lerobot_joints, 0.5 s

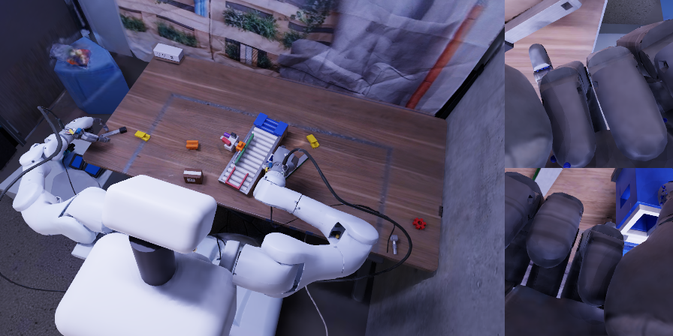R joints -10 -50 -77 -135 35 -79 -43, 518 -82 105, 26 23 -94, -86 50 -12, 45, tips -54 -137 241, -50 -191 241, -19 -136 143, 4 -133 146, 21 -137 140. L joints 67 58 -9 -47 14 -35 -7, 438 652 41, 19 -23 -95, 78 63 0, 44, tips -85 139 217, -84 194 218, -35 142 113, -14 142 110, 7 145 107. Camera -170 -242 1221, 48 18 -86, 34 -94 0
{"right_j1.pos": -10.0, "right_j2.pos": -49.6, "right_j3.pos": -76.6, "right_j4.pos": -135.5, "right_j5.pos": 34.9, "right_j6.pos": -79.4, "right_j7.pos": -43.4, "right_grip.pos": 47, "right_thumb_x.pos": -54.0, "right_thumb_y.pos": -136.5, "right_thumb_z.pos": 241.0, "right_index_x.pos": -49.7, "right_index_y.pos": -191.2, "right_index_z.pos": 241.1, "right_middle_x.pos": -18.9, "right_middle_y.pos": -135.5, "right_middle_z.pos": 143.5, "right_ring_x.pos": 4.3, "right_ring_y.pos": -132.6, "right_ring_z.pos": 146.3, "right_little_x.pos": 21.1, "right_little_y.pos": -136.9, "right_little_z.pos": 139.7, "left_j1.pos": 67.3, "left_j2.pos": 58.4, "left_j3.pos": -8.7, "left_j4.pos": -47.3, "left_j5.pos": 13.6, "left_j6.pos": -35.0, "left_j7.pos": -6.9, "left_grip.pos": 47, "left_thumb_x.pos": -84.8, "left_thumb_y.pos": 138.8, "left_thumb_z.pos": 217.3, "left_index_x.pos": -84.1, "left_index_y.pos": 193.6, "left_index_z.pos": 217.6, "left_middle_x.pos": -35.1, "left_middle_y.pos": 141.8, "left_middle_z.pos": 113.4, "left_ring_x.pos": -13.9, "left_ring_y.pos": 141.7, "left_ring_z.pos": 109.6, "left_little_x.pos": 7.1, "left_little_y.pos": 145.0, "left_little_z.pos": 107.1}

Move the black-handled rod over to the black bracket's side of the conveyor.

{"right_j1.pos": -10.0, "right_j2.pos": -49.6, "right_j3.pos": -76.6, "right_j4.pos": -135.5, "right_j5.pos": 34.9, "right_j6.pos": -79.4, "right_j7.pos": -43.4, "right_grip.pos": 49, "right_thumb_x.pos": -53.9, "right_thumb_y.pos": -136.7, "right_thumb_z.pos": 240.9, "right_index_x.pos": -49.4, "right_index_y.pos": -190.5, "right_index_z.pos": 241.0, "right_middle_x.pos": -18.9, "right_middle_y.pos": -135.4, "right_middle_z.pos": 143.7, "right_ring_x.pos": 4.3, "right_ring_y.pos": -132.6, "right_ring_z.pos": 146.3, "right_little_x.pos": 21.1, "right_little_y.pos": -136.9, "right_little_z.pos": 139.7, "left_j1.pos": 60.4, "left_j2.pos": 56.4, "left_j3.pos": -4.7, "left_j4.pos": -45.2, "left_j5.pos": 16.3, "left_j6.pos": -33.6, "left_j7.pos": -6.2, "left_grip.pos": 38, "left_thumb_x.pos": -83.1, "left_thumb_y.pos": 142.5, "left_thumb_z.pos": 216.8, "left_index_x.pos": -83.2, "left_index_y.pos": 191.6, "left_index_z.pos": 217.4, "left_middle_x.pos": -35.1, "left_middle_y.pos": 141.7, "left_middle_z.pos": 113.6, "left_ring_x.pos": -13.9, "left_ring_y.pos": 141.7, "left_ring_z.pos": 109.6, "left_little_x.pos": 7.1, "left_little_y.pos": 145.0, "left_little_z.pos": 107.1}
